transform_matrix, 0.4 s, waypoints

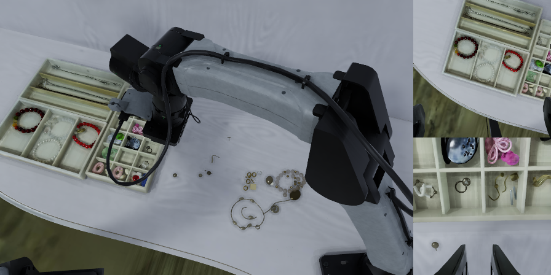R 283 76 66, 2 12 -99, 94 -34 -2, 21. L 273 360 300, 44 1 -90, 1 -100 0, 98. Camera 8 27 608, 44 -5 -90, -6 -100 3
right matrix: 0.337 0.941 0.015 0.283 0.934 -0.337 0.117 0.076 0.115 -0.025 -0.993 0.066; gripper: 0.021
left matrix: 0.896 0.011 0.444 0.273 0.008 -1.000 0.009 0.360 0.444 -0.005 -0.896 0.300; gripper: 0.098

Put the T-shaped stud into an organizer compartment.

right matrix: 0.320 0.947 -0.010 0.301 0.947 -0.320 -0.015 -0.058 -0.018 -0.005 -1.000 0.048; gripper: 0.020
left matrix: 0.896 0.011 0.445 0.273 0.008 -1.000 0.009 0.360 0.445 -0.005 -0.896 0.300
